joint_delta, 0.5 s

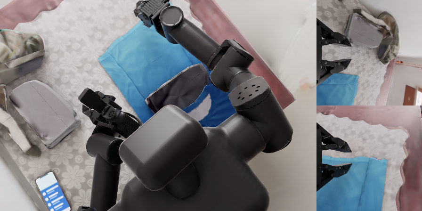R joints -31 -18 23 -56 -115 1 -57, 556 -273 50, 30 4 -95, -94 -15 -30, 36. L joints 1 15 -40 -116 56 28 80, 380 75 161, 61 20 -76, 31 -95 0, 41. Camera 54 25 1505, 13 -10 -99, -60 -80 0

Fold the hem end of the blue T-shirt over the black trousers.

R459515511569501519524500 L500500500500500500500501
